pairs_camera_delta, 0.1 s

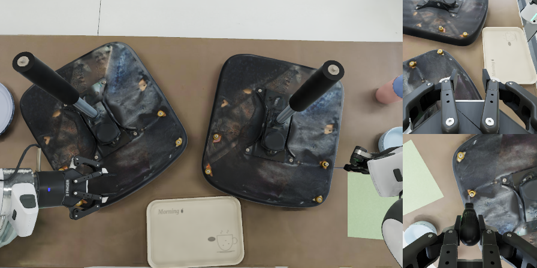R 382 79 616, 3 14 99, -87 -49 10, 26. L -219 123 628, 72 7 69, 5 99 -15, 45. Camera 874, 1 -15 -99

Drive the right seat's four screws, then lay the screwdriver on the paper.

R: position x=+5 y=-12 z=+19 rotation rx=-1.0 ry=-2.5 rz=+0.3 grip=-26 | L: position x=+0 y=+0 z=+0 grip=-1
